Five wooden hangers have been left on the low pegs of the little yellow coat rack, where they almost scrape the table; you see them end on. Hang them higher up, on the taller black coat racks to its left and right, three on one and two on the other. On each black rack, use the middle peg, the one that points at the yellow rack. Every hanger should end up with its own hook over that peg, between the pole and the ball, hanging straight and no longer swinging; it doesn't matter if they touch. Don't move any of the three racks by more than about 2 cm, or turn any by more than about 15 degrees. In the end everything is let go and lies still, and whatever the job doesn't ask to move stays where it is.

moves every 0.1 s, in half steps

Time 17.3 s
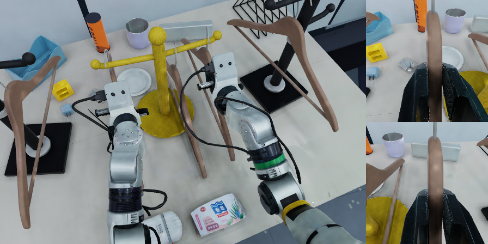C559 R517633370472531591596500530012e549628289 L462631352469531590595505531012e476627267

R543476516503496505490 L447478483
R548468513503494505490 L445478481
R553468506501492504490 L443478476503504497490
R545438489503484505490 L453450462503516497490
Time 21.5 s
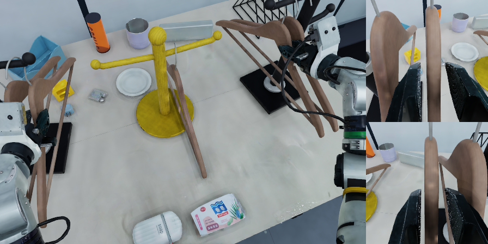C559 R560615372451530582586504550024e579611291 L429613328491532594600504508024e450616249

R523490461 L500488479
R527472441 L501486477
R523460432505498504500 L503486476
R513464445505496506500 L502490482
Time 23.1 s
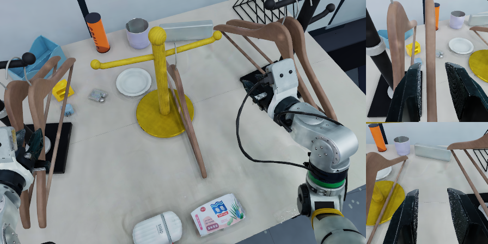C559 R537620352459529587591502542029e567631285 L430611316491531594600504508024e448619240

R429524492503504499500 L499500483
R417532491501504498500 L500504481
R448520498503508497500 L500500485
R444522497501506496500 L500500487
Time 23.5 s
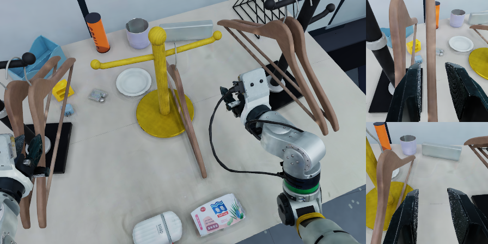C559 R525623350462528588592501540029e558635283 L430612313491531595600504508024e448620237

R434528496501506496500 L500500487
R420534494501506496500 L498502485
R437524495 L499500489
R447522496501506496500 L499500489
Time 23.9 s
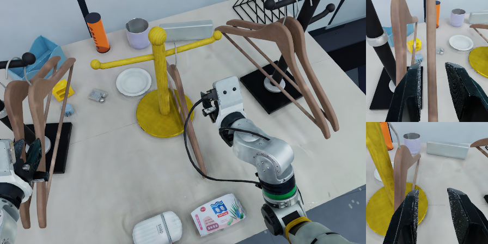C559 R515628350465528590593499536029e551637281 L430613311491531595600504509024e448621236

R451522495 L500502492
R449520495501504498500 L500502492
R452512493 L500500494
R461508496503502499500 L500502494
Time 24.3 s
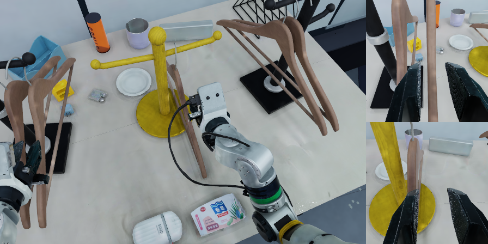C559 R508632350469529590594498533029e547637279 L430613310490531595600504509024e448621235

R468504494 L499502496
R470504495 L499502496
R471502493 L499502496
R472502495502500501500 L499502496
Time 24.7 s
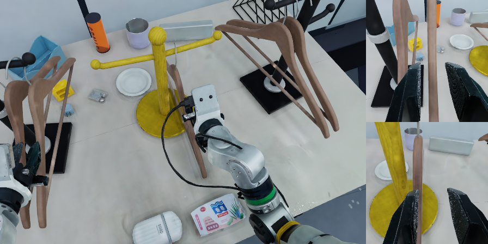C559 R506633350471529591595497532029e545637278 L430613310490531595599504509024e448621234

R473502494 L501502496
R471502493 L499504496
R475500494 L499504496
R481498494 L499502497
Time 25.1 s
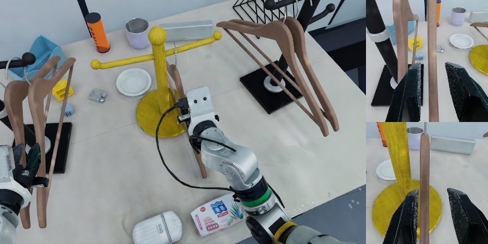C559 R504634350472529591595497531029e543637278 L430613309490531594599504509024e448621234

R485494495
R485494493
R485494493
R485494493
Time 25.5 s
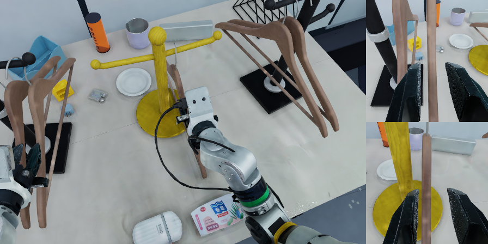C559 R503634349471528592595497531029e543637278 L430613309490531595600504509024e448621234

R489496496
R494496498
hold
hold
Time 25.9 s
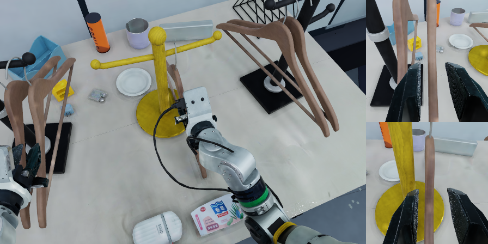C559 R502633349471528592595497531029e543637278 L430613309491531595600503509024e448621234

hold
hold
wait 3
R493504517
R488510532
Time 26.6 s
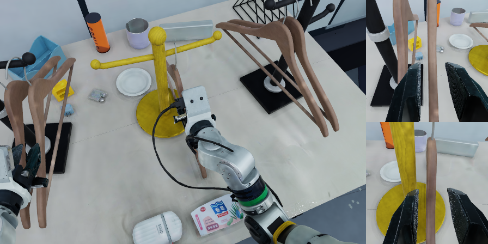C559 R501633350470527591595497532029e542636279 L430613309490531595600503509024e448621234

R483518547
R485524554
R492522552
R496522545
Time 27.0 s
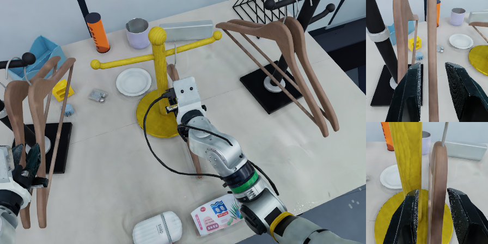C559 R497635357469527591594497533029e540632282 L430613309490531595600503509024e448621234

R502516528498504499471
R506510514498504499471
R506504506498502499484
R507502504498502499490
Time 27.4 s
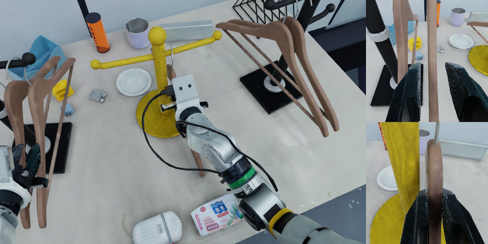C559 R496637360469528591594497533012e539630284 L430613309490531595600503509024e448621234

R507502504500502500490
R507502504500502500490
R506502502
R506502502
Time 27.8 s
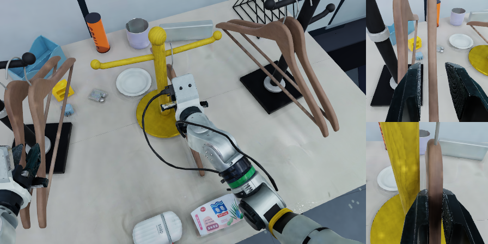C559 R496637360469528591594497533012e540630284 L430613309490531595600503509024e448621234

R518490497
R530478493
R549472498
R555468507
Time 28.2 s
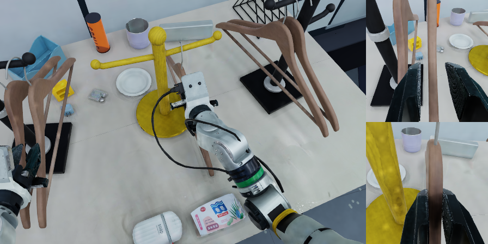C559 R504635361473530591595495530012e543631284 L430613309490531595600503509024e448621234

R563470513
R562476515501496504490
R557474514501496504490
R552470514500496506490
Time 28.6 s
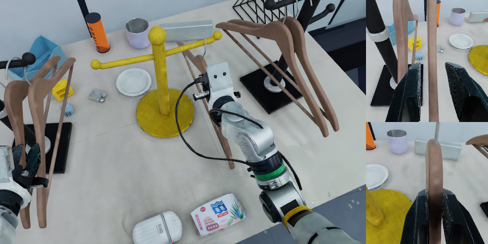C559 R516632364473530591595495530012e551631286 L430613309490531595600503509024e448621234

R548474513502498507490
R548480515503498505490
R550474514503496505490
R553470510501492504490
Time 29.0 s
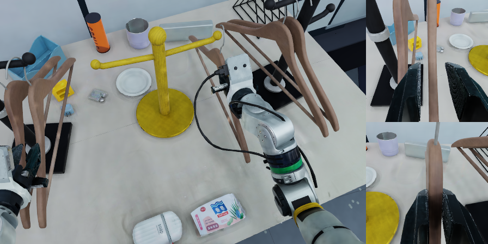C559 R527630367472530591595495531012e557629288 L430613309490531595600503509024e448621234

R553442491501484504490
R547414477503478505490
R540400466502472507490
R535398463502470507490
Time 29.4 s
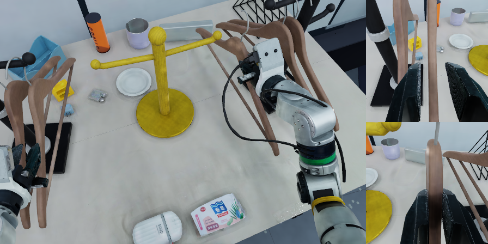C559 R537617364463530588591495541012e567623291 L430613309490531595600503509024e448621234

R527422469500476506490
R518440476500482506490
R502466486500488506490
R502480494501494504490
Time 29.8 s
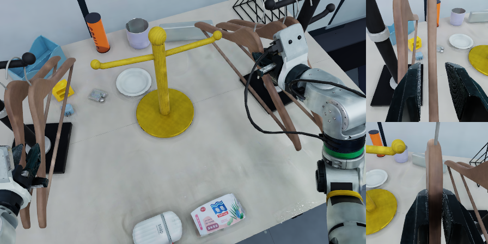C559 R540608361455530584587496549012e572617292 L430613309490531595600503509024e448621234

R499492497
R501490498
R500488500
R500488500
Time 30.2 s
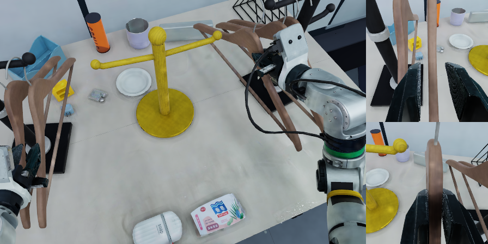C559 R540608360454531583587497549012e572617292 L430613309490531595600503509024e448621234

R502490501
R500492500
R500496500
hold
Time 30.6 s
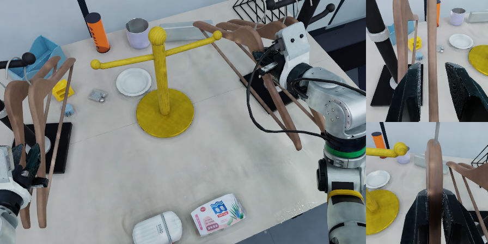C559 R540607361453530583587497549012e573617292 L430613309490531595600503509024e448621234

hold
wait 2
R518500508
R537500516498502499490
R550506526
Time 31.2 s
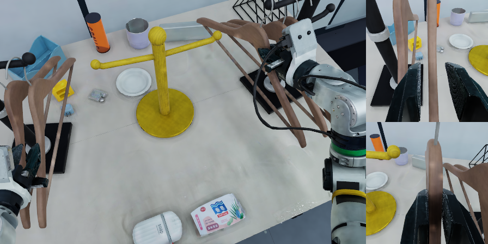C559 R544606362453529583587498549012e575615292 L430613309490531595600503509024e448621234

R547518529494502498490
R543524537
R539534537
R524536531
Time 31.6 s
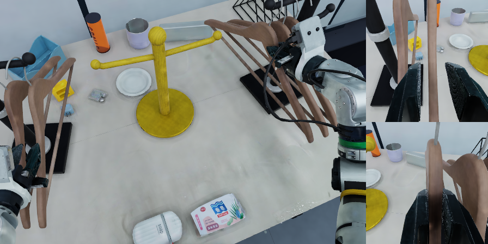C559 R550610367453530583587500549012e578613291 L430613309490531595600503509024e448621234

R518536524
R510526514499502496514
R505516506499502496514
R504514501497502497511
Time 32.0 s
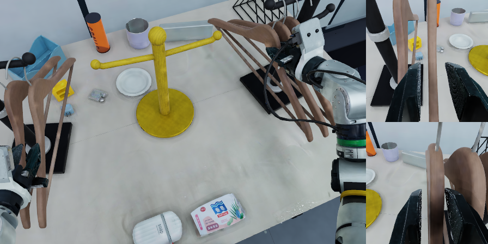C559 R551613370454530583587499549023e578614291 L430613309490531595600503509024e448621234

R503510499
R503510499
R503510499
R503508499
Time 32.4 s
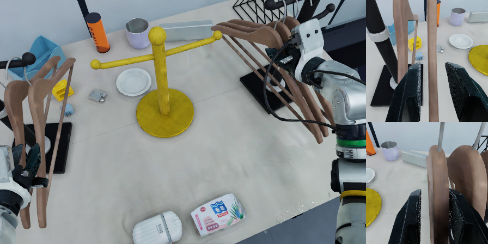C559 R551614370454530583587499549024e578614291 L430613309490531595600503509024e448621234

R502506501
hold
R513494477
R524488455
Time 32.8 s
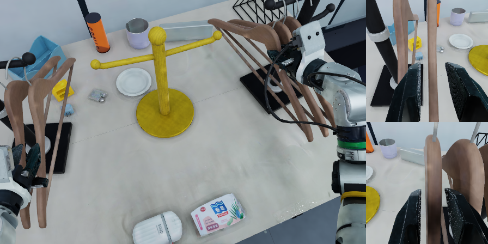C559 R553615368455532583588498548024e579615290 L430613309490531595600503509024e448621234

R527488441
R521482446
R519488453
R516488461
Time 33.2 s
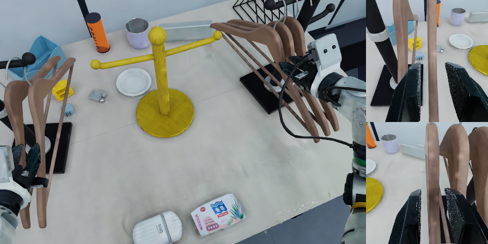C559 R558614359455532583588498548024e584618285 L430613309490531595600503509024e448621234

R513490473
R511494478
R510500482
R507504483
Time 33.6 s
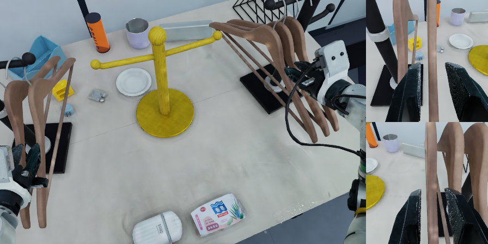C559 R560614356455531584588498548024e586620283 L430613309490531595600503509024e448621234

R507504485
R507504485
R507504485
R505504489
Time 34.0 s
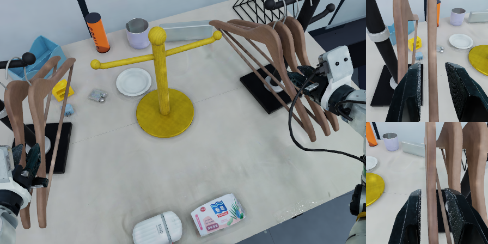C559 R561615353455531584588498548024e587621281 L430613309490531595600503509024e448621234

R502502492
R499500496
hold
hold
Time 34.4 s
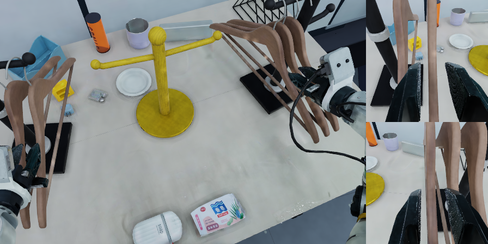C559 R561615353455531584588498548024e588622280 L430613309490531595600503509024e448621234

hold
hold
hold
hold
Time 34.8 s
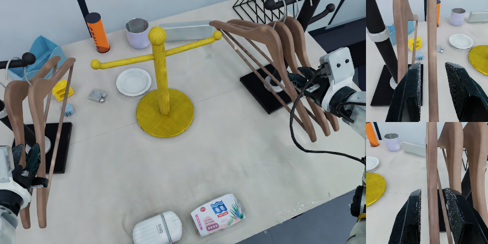C559 R561615353454531584588499548024e588622280 L430613309490531595600503509024e448621234

hold
hold
hold
hold
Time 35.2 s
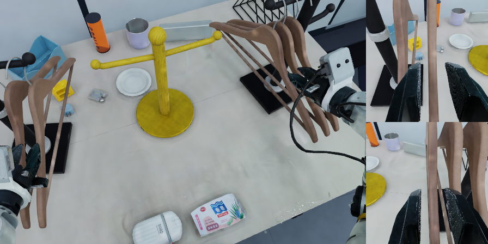C559 R561615353454531583587499548024e588622280 L430613309490531595600503509024e448621234

hold
hold
hold
hold
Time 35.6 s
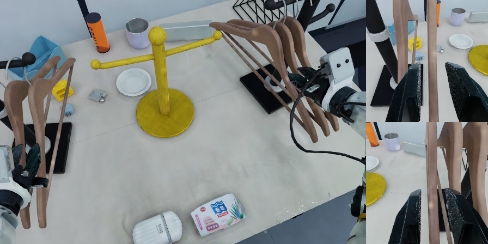C559 R561615353454531584588499548024e588622280 L430613309490531595600503509024e448621234

hold
hold
hold
hold
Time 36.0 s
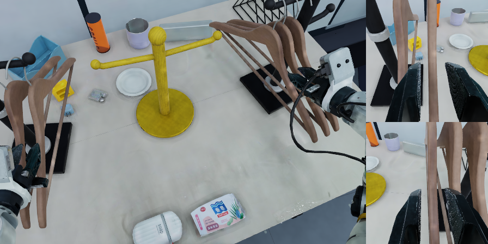C559 R561615353454531584588499548024e588622280 L430613309490531595600503509024e448621234

done
